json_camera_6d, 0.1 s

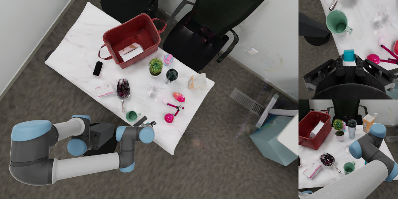R -12 190 977, -1 5 100, 77 -63 4, 38. Camera 1154, 1 -4 -100
{"arm": {"position": [-0.012, 0.190, 0.977], "rotation": [-0.636, -0.771, 0.032, 0.772, -0.635, 0.038], "gripper": 0.038}}

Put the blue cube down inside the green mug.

{"arm": {"position": [-0.072, 0.155, 0.965], "rotation": [-0.639, -0.768, 0.034, 0.769, -0.638, 0.035], "gripper": 0.000}}
